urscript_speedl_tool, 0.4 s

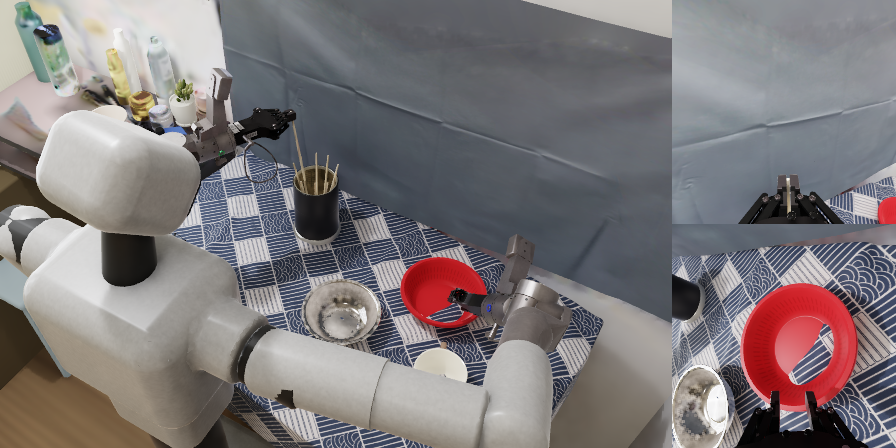R 251 1040 752, -28 75 60, 83 50 -23, 26. L -93 794 1051, 85 2 53, 53 -7 -84, 3. Camera 1154, 0 73 68, 100 0 0

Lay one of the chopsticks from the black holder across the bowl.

speedl(in_tool([0.050, 0.093, -0.002, -0.02, 0.03, 0.07]), a=5) # right
rq_move(158) # right
speedl(in_tool([0.114, 0.025, 0.000, 0.03, -0.08, -0.13]), a=5) # left
rq_move(255) # left
